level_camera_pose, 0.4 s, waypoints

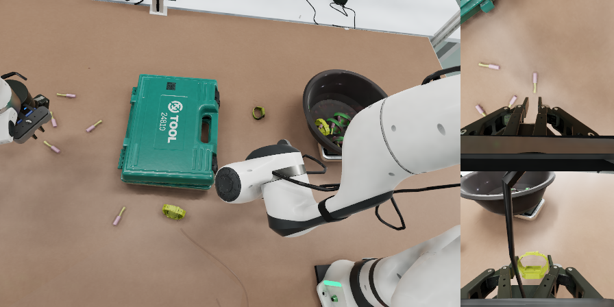R 328 791 325, 68 66 32, 44 -2 -90, 60. L -362 785 394, 0 100 1, -51 0 -86, 23. Camera 851, 18 89 43, 98 -20 0
R582698331568566532544498410060 L409696349500600501449500414023

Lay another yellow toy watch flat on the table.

R584704333580546539544499410020
